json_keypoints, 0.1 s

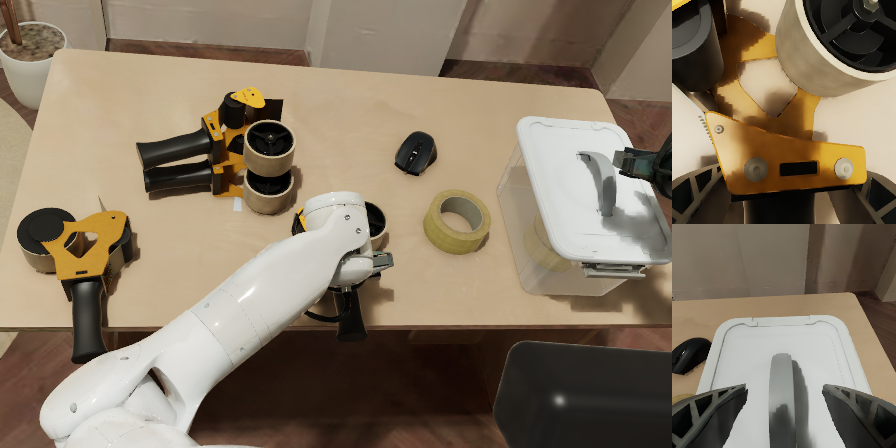R 558 -346 266, 77 3 -64, 4 -100 0, 57. L 446 47 23, 31 -21 -93, 12 -96 26, 49. Camera -33 203 853, 57 -14 -81, 0 -99 17
{"right": {"points": [465.4, -350.4, 342.6, 556.3, -308.0, 266.3, 559.5, -385.0, 266.2]}, "left": {"points": [408.7, 72.6, 133.7, 450.4, 14.1, 31.5, 442.3, 80.6, 13.6]}}

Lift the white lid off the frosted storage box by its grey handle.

{"right": {"points": [474.0, -349.7, 332.9, 564.2, -308.0, 255.5, 567.3, -384.2, 255.7]}, "left": {"points": [408.3, 74.1, 132.7, 447.7, 34.8, 25.4, 444.2, 62.9, 17.9]}}
